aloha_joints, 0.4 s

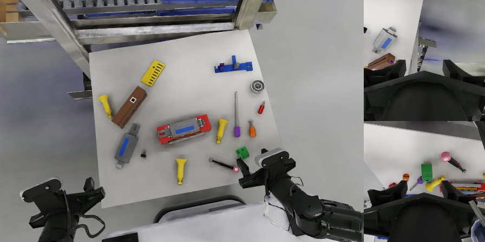R joints 66 64 -26 -55 43 96, 200 -141 65, 67 15 -72, -18 98 4, 69. L joints 10 47 -43 2 57 -3, 204 340 148, 55 12 -83, -21 98 0, 63. Camera 161 84 750, 27 -6 -96, -19 -98 1
[0.170, 0.814, -0.747, 0.030, 0.994, -0.056, 0.74, 1.150, 1.120, -0.462, -0.962, 0.755, 1.674, 0.81]

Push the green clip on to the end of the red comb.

[0.170, 0.814, -0.747, 0.030, 0.994, -0.056, 0.75, 1.150, 1.167, -0.458, -1.046, 0.740, 1.696, 0.81]
